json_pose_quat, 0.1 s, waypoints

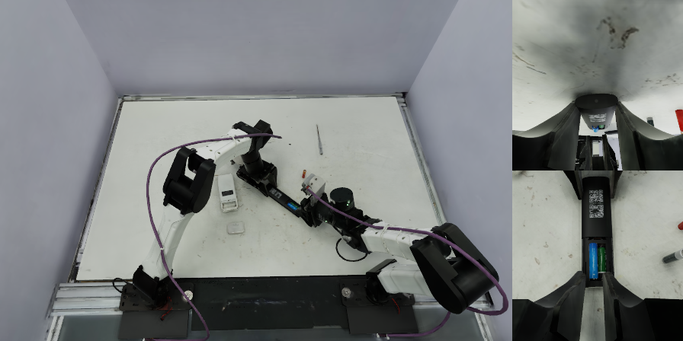R 247 -114 42, 59 65 -47, 73 -68 -3, 17. L 336 -18 13, -14 -21 -97, 75 -66 3, 40. Camera -170 19 950, 52 0 -85, -2 -100 -2
{"right": {"position": [0.247, -0.114, 0.042], "rotation": [0.217, -0.791, -0.333, -0.465], "gripper": 0.017}, "left": {"position": [0.336, -0.018, 0.013], "rotation": [0.067, 0.905, 0.405, -0.108], "gripper": 0.040}}

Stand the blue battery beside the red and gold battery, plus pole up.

{"right": {"position": [0.250, -0.109, 0.055], "rotation": [0.223, -0.765, -0.344, -0.497]}, "left": {"position": [0.338, -0.011, 0.004], "rotation": [0.044, 0.895, 0.431, -0.103], "gripper": 0.025}}
